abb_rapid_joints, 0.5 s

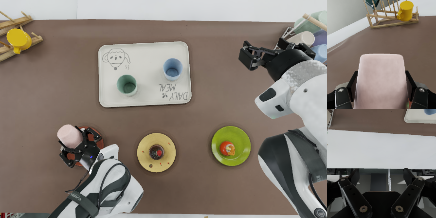R joints 28 -6 -15 -120 -19 162 -156, 674 -252 357, 74 8 -67, -9 100 2, 87. L joints -40 3 -6 -148 78 102 -136, 444 334 93, 58 76 -29, 72 -65 -26, 69. Camera 443 -1 862, 12 -1 -99, 0 -100 1
T_ROB_R: MoveAbsJ [27.6,-5.8,-15.4,-120.1,-19.3,162.0,-155.8], vmax, fine, tool0;
T_ROB_R: g_MoveTo 86.7;
T_ROB_L: MoveAbsJ [-40.4,2.9,-5.9,-148.0,78.4,102.0,-135.7], vmax, fine, tool0;
T_ROB_L: g_MoveTo 69.2;

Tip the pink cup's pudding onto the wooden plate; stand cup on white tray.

T_ROB_R: g_MoveTo 87.3;
T_ROB_L: MoveAbsJ [-39.9,-6.4,-5.6,-149.0,77.1,100.4,-133.2], vmax, fine, tool0;
T_ROB_L: g_MoveTo 29.1;
